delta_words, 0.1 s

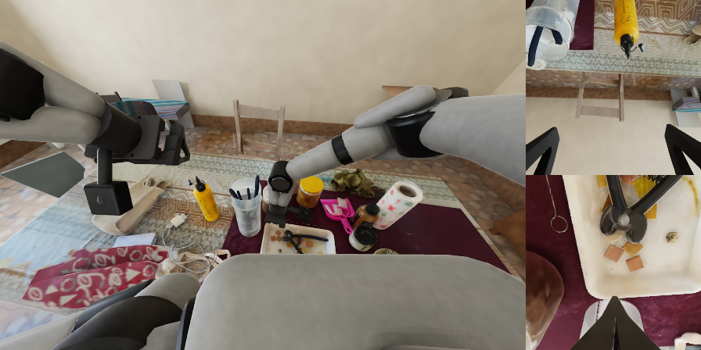R 48 562 298, -1 100 -1, -24 -1 -97, 0. L -194 206 252, 5 84 55, -100 3 6, 89. Base. Camera 649, 0 72 69, 100 0 0

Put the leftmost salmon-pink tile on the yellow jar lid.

R right 4 down 2 away 2 tipaway 1 ccw 3 open 15 L right 0 tipaway 0 close 1 B500500500
